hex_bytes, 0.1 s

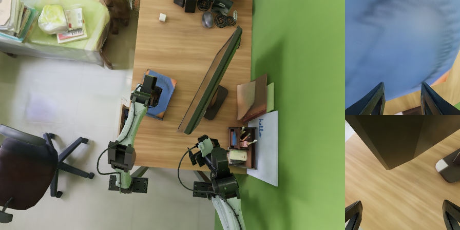R 122 906 -21, -38 73 57, 87 7 49, 97. L -79 1018 244, 23 93 30, 32 -36 88, 45. Camera 1111, 0 99 13, 100 0 0

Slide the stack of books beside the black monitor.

8008008008008008000066BF80B8197F58887F88DD
